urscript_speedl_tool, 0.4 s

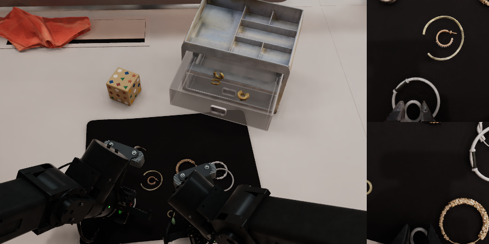R 34 693 245, -14 92 37, 93 0 36, 13. L -127 680 285, 16 90 39, 92 0 -39, 16. Camera 713, 0 83 56, 100 1 0

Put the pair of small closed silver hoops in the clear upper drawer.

speedl(in_tool([0.033, 0.000, -0.072, -0.01, 0.01, 0.00]), a=5) # right
rq_move(220) # right
speedl(in_tool([0.035, -0.002, -0.073, 0.00, 0.00, 0.00]), a=5) # left
rq_move(221) # left
